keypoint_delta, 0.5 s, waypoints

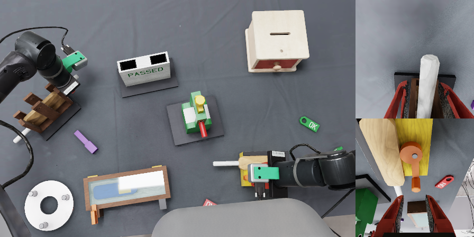R 204 810 29, -50 87 0, -2 -1 -100, 34. L -321 859 285, -4 100 -2, 73 1 -68, 30. Camera 921, 0 98 22, 100 0 0

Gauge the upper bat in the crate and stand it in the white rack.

R500500500500500496500500505 L501506500496500503503500497
